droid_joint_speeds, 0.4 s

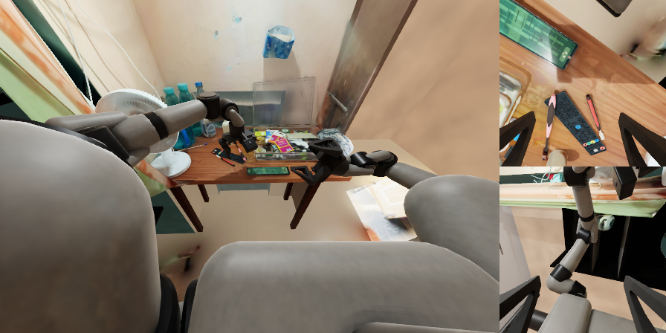R joints -4 74 -10 -125 134 66 -39, 362 -86 205, -4 95 30, -1 30 -95, 89. L joints -59 41 -50 -94 -20 -19 -90, 530 109 90, -1 0 -100, -54 84 1, 89. Torso joints 560. Base. Camera 64 62 461, 72 0 -70, 0 -100 0

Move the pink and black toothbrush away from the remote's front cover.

[0.00, 0.00, 0.00, 0.00, 0.00, 0.00, 0.00, 0.01, 0.00, 0.00, 0.00, 0.00, 0.00, 0.00, 0.00, 0.01, 0.000, 0.043, -0.007, 0.000]
